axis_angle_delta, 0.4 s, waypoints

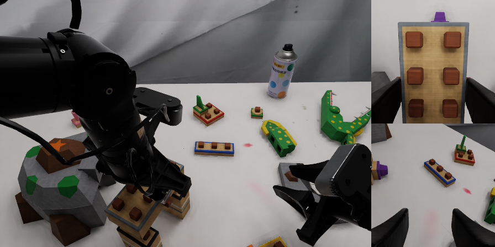R 270 -175 104, 67 57 -48, 70 -70 13, 44. L 246 63 143, 15 -5 -99, -49 -87 -3, 63. Camera 27 -15 471, 73 4 -68, 0 -100 -5

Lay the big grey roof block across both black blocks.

right position: 0.0 0.0 0.0; rotation: 0.16 -0.35 -0.92 0.1; gripper: 4.4
left position: -0.4 -0.4 -0.8; rotation: -0.73 -0.07 -0.68 1.5; gripper: 5.1
